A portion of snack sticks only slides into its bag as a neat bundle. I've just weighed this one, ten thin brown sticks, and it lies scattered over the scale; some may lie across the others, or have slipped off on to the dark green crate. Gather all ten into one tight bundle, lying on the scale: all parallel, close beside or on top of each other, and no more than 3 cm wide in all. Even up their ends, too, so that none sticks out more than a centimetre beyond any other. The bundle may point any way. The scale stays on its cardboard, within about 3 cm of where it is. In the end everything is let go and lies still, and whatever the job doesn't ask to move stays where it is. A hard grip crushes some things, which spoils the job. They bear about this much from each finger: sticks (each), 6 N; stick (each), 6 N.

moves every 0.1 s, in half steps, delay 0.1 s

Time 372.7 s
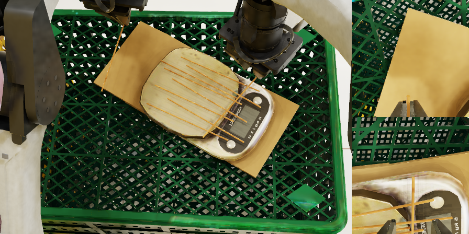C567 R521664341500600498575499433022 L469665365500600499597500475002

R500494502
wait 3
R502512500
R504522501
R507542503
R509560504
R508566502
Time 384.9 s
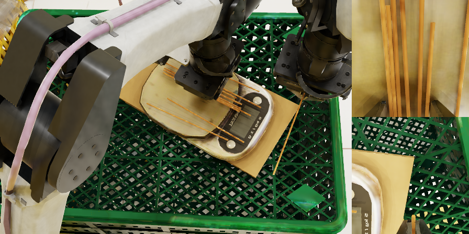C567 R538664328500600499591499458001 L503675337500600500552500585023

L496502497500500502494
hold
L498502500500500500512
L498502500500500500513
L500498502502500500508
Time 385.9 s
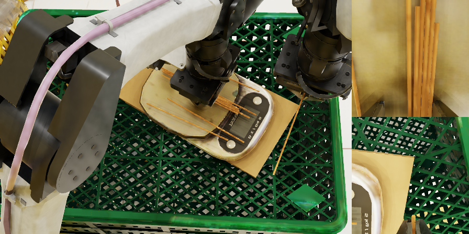C567 R538664328500600499591499458001 L500675333495600494553507585031

L482418488516536489469
L467414471521554486469
L463418450534576492488
L477428451547594497500
R485502501500488500500 L505444454568606505500
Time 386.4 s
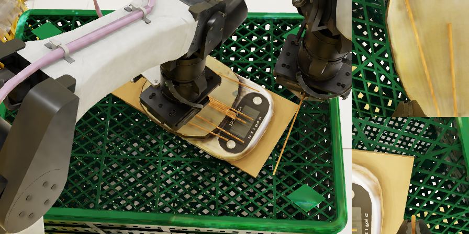C567 R538664328500600499591499458001 L489668318489599491573514567000

R471502505500476500500 L527452465584612506500
R434502514502446500500 L560460485606604500500
R402502520502422500500 L589460503620594489500
R381502524500402500500 L626464520634580473500
R375504523500392498500 L656460528639570456500
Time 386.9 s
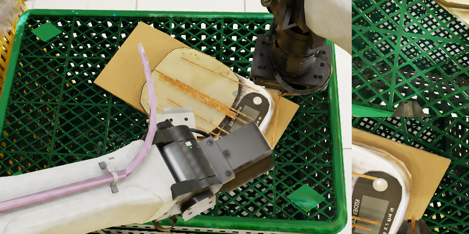C567 R527665331500600500598500483001 L488669297487591538599513501000

R378504519498388498500 L663448533627554443500
R381506516496386497500 L661432533613544432500
R383504514496384497500 L636418532584526433500
R383506514497384495500 L613410526563514437500
R401506507495394495500 L592408522544504443500
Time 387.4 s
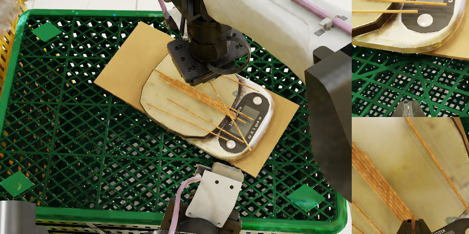C567 R499666338499600502587500550001 L502676296519559579593516466000

R418506503495406493500 L576408519528498448500
R459506492493436493500 L558418517519494455500
R486504487493458493500 L546430513515494462500
R505504485493478493500 L542436512513494464500
R506504489495486495500 L541438510513494466500
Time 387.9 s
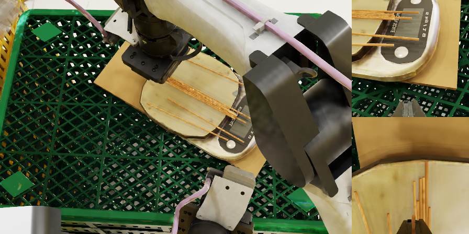C567 R485666340499600501555500583001 L508672298526547584593511465000

R504506491497492495500 L539444508508496467500
R503506493497494495500 L536452505506498471500
R503506493496496497500 L530462504503498476500
R503506493496496497500 L522476502501500484500
R501506494 L512490500500500492500
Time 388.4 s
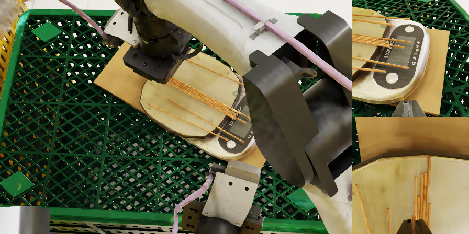C567 R485666340500600500553500584001 L512666299530540586594501467000

R501506494
R501504496
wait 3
R497506495
R495512493502500502500
R494528489
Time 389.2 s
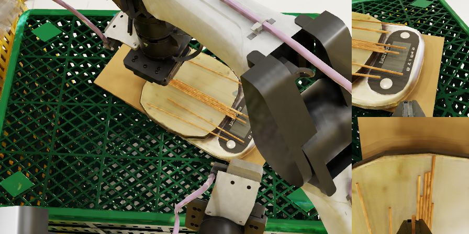C567 R485667339501600499552500585001 L513665299531539587594498467000

R492538486503502505500
R489528496507504507500
R485516505510504510500
R483498515512504511510
R485494513510504510510
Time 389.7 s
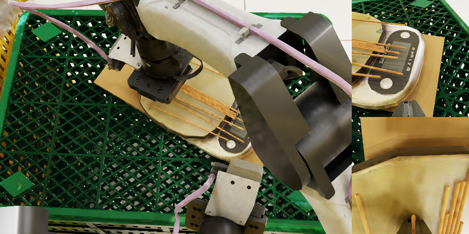C567 R486675335503600496551502586005 L512665299531540587594499467000

R487494514509506508506
R490494519511506508500
R490492519511506508540
R490488519511506508540
R499484518509506508540
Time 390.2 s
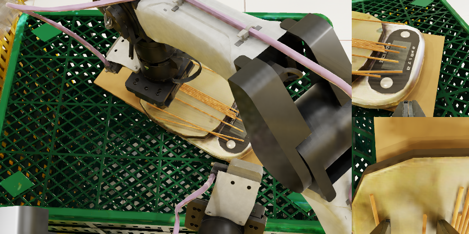C567 R484675334501600495551503586039 L512665299531540586594499467000

R506480513507504503540
R521480506506502501531
R533480498504502501511
R545480490
R549478487
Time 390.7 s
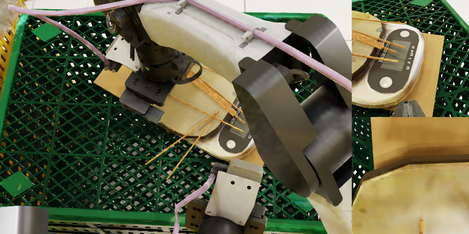C567 R485675334499600499552502586088 L513665299531540586594499467000

R547478487500500498500
R543478486
R537482487
R535486488502496500500
R523490494
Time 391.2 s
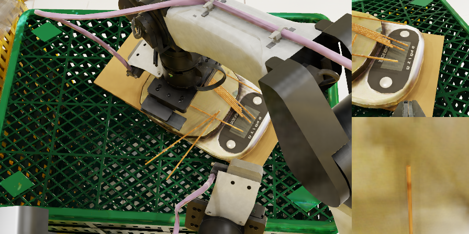C567 R494675331501600498553501585088 L513665299531540586594499467000

R515498499
R510500500
R510502500
R510500500
R510500500
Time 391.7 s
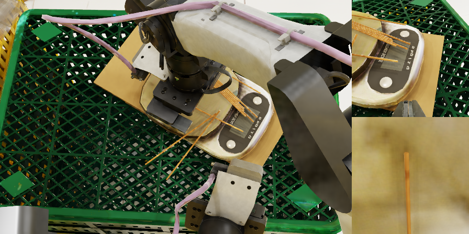C567 R495675331500600499552500585088 L513665299531540586594499467000

R510500500
R510500500
R510500500
R510500500
R510500500
R508500500
R506500499
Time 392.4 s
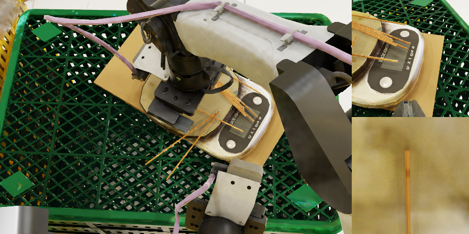C567 R495675331499600499551501586088 L513665299531540586594499467000

R506500499
R506500499
R507502497
R505502497
R505502497
R505502497
R505502497
R505502497
R503502496
R503502496
R502490498
R502480498
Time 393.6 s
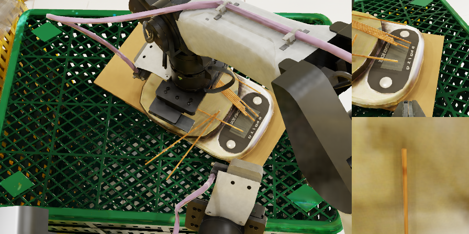C567 R496675331500600500551500586088 L513665299531540586594499467000

R496454497
R484430499
R476418508503498507500
R475418514504500509500
R489438524504504509500
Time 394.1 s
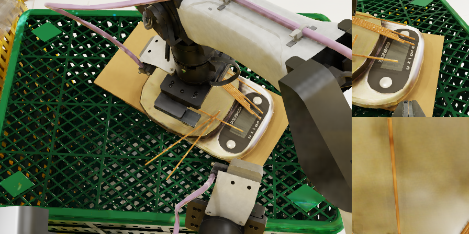C567 R499670331505600498552499585088 L513665299531540586594499467000

R503456535502510509500
R510470543502512509500
R506480544502510509500
R491490527502504509500
R479496514500500508500
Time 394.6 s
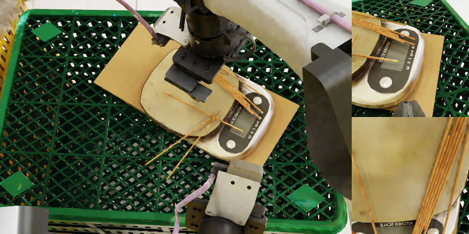C567 R505664338504600499559498581088 L513665299531540586594499467000

R472498507500496508500
R471496505500496508500
R469496504500496508500
R471496505500496508500
R471496505500496508500
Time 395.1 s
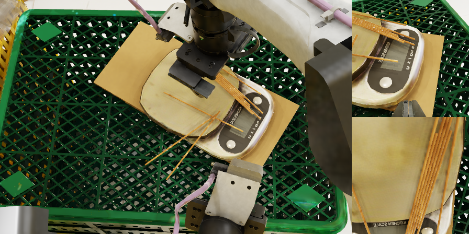C567 R505664339504600499560498580088 L513665299531540586594499467000

R475496501498496508500
R484498499499498506500
R492500498
hold
hold
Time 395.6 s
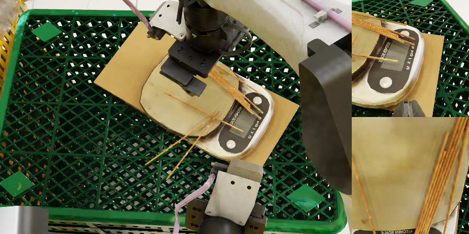C567 R502663340501600499559500581088 L513665299531540586594499467000

hold
hold
R504508501500500500488
R506516501500502500488
R510532502500504500493
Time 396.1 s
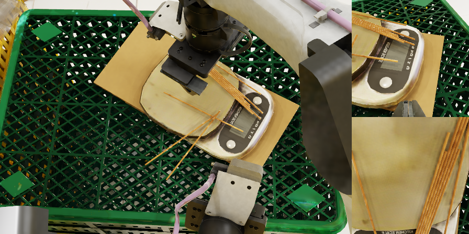C567 R502663340501600499559500581077 L513665299531540586594499467000

R514548501500506498500
R514552503500506500500
R511550508502506500500
R506540511504506501500
R506534509504506501500
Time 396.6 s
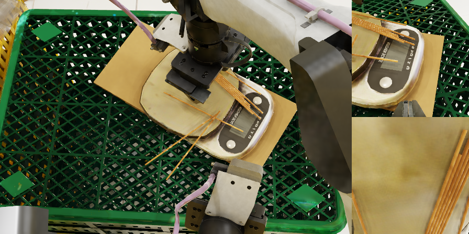C567 R502671338501600498559501581077 L513665299531540586594499467000

R506526509504506501500
R509520508
R509514506
R509512504
R509512504
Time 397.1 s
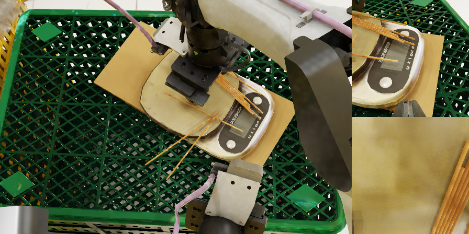C567 R502673339500600499559500581077 L513665299531540586594499467000

R510510502
R512510502
R510508502
R507504503
R504502503
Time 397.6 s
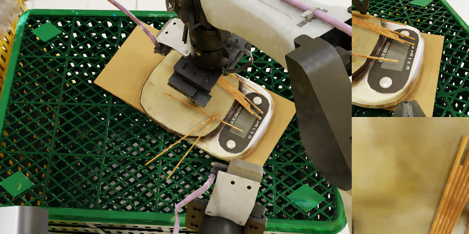C567 R503674339501600499561500579077 L513665299531540586594499467000

hold
hold
hold
hold
R500500500500498500492
R500500500500498500492
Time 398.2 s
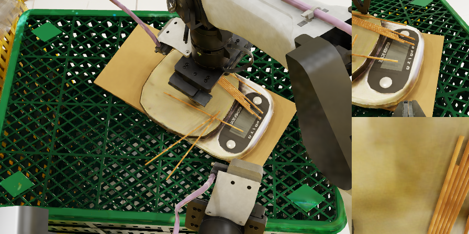C567 R503675339501600499561500579075 L513665299531540586594499467000

R500500500500498500487
R500500500500498500491
R500500500500500500486
R500500500500500500491
R500500500500500500486
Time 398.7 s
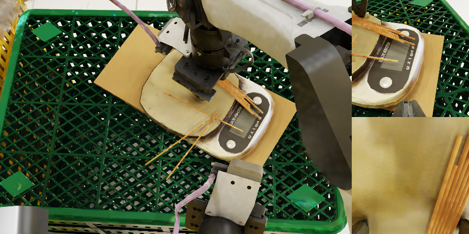C567 R503675339501600499561500579055 L513665299531540586594499467000

R500500500500500500491
R500500500500500500486
R500500500500500500491
R500500500500500500486
R500500500500500500490
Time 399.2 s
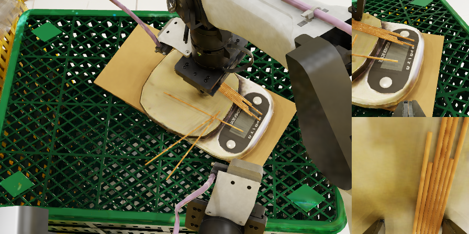C567 R503675339501600499561500579032 L513665299531540586594499467000

R500500500500500500486
R500500500500500500491
R500500500500500500495
hold
R500500500500500500514
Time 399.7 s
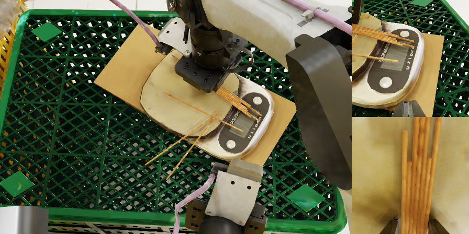C567 R503675339501600499561500579018 L513665299531540586594499467000

R500500500500500500514
R500500500500500500508
R500498500
R500482500
R500464500
R500440500
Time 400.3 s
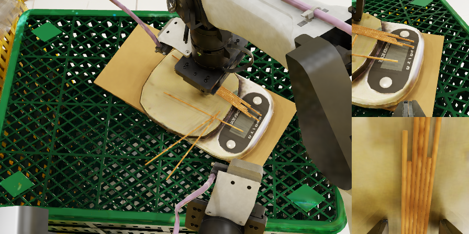C567 R504674339501600499561500579032 L513665299531540586594499467000

R498416502
R511416496508498510500 L491502502495504503520
R526424483515498519500 L485504505489508504520
R558430462529496540500 L466512510473520511514
R573430459547494560500 L444526516461528523500
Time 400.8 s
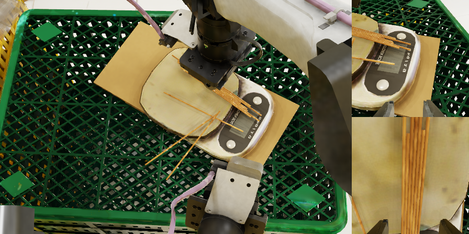C567 R509666335497600500562502579032 L512663300534542584593494465019

R575428468561492577500 L432540515451540533500
R561424487573490585500 L432550505445550540500
R531430508569486574500 L432564493441556550500
R510436514560480560500 L430570480441562554500
R481444523545478539500 L442564475443562552500
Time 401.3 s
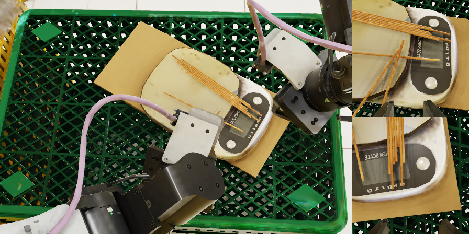C567 R530661324463589526566505575032 L499664309537566566589496454019

R473452521532480526500 L454546475447560543500
R472460517523484517500 L473532470460550529500
R479464512518488512500 L484530466469538523500
R482470509515492509500 L493526464479528514500
R486472508513494509500 L497518475486518508500
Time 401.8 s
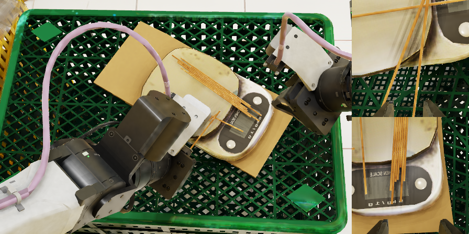C567 R528657325451581533560504580032 L490670308532586539575502434019

R488476508511496506500 L501510486491512504500
R493484505507496503500 L502508490493508503500
R495492503 L501506494494506501500
L503506494494504501500
L503504496
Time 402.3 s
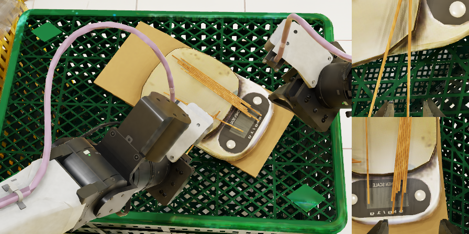C567 R527655326448578536559502581032 L490671306532588535573501431019

L503502496
hold
hold
hold
hold
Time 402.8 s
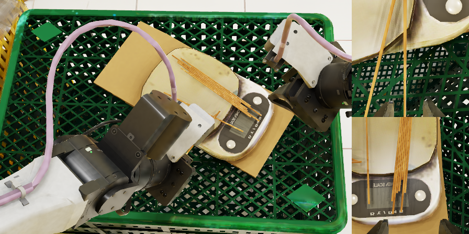C567 R527654326448578536558502581032 L490671306532589533572500431019

hold
L500506502
L501510504502502498500
L502524509502506498500
L504534511503508496500
L504542509503510496500
L503544505503510496500
L507532505503506496500
